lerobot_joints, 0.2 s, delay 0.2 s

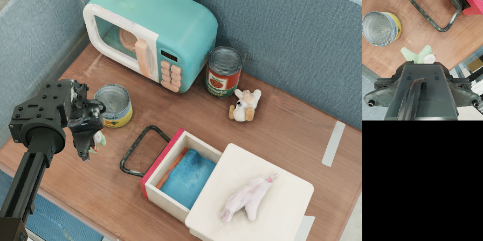R joints 33 -3 26 0 58 78, 240 160 120, 9 5 -100, -69 -72 -10, 28. Camera 88 -125 765, 36 25 -90, 57 -82 0
{"j1.pos": 33.3, "j2.pos": -2.9, "j3.pos": 25.7, "j4.pos": 0.0, "j5.pos": 58.2, "j6.pos": 78.1, "grip.pos": 50}

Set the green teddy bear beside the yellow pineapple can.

{"j1.pos": 44.5, "j2.pos": 8.2, "j3.pos": 26.3, "j4.pos": 0.2, "j5.pos": 47.8, "j6.pos": 74.8, "grip.pos": 38}
